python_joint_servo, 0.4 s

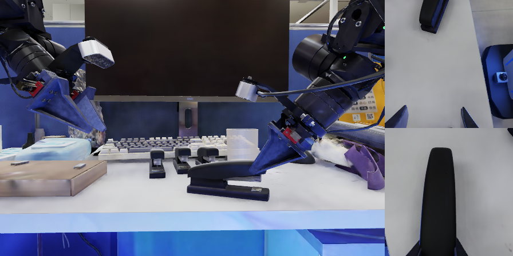R joints 16 99 53 -12 -33 -45, 341 -100 47, 24 64 -73, 94 -33 2, 27. L joints -6 110 86 -62 43 87, 357 151 104, -6 -70 -71, -100 7 1, 46. Camera -32 -5 117, 100 1 -4, 1 -100 0
right.servo_j([0.283, 1.724, 0.930, -0.209, -0.577, -0.786])
right.gripper.move(0.027)
left.servo_j([-0.099, 1.925, 1.504, -1.085, 0.747, 1.524])
left.gripper.move(0.046)

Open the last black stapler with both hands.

right.servo_j([0.303, 1.776, 1.006, -0.324, -0.656, -0.914])
right.gripper.move(0.000)
left.servo_j([-0.319, 2.034, 1.515, -0.872, 0.725, 1.338])
